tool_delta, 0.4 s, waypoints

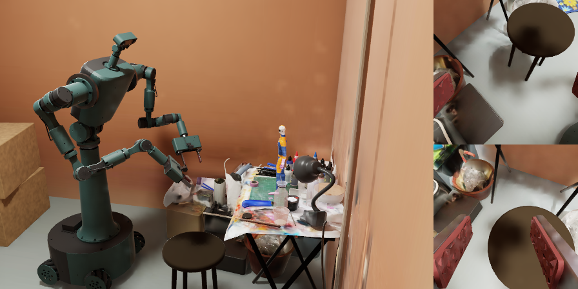R -136 824 1723, 66 74 14, 18 2 -98, 42. L -135 836 2025, 31 71 -63, -89 -2 -46, 86. Base. Camera 844, 0 34 94, 100 0 0

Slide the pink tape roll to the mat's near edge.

R589454506509509488489 L597518510486511518500 B500500500
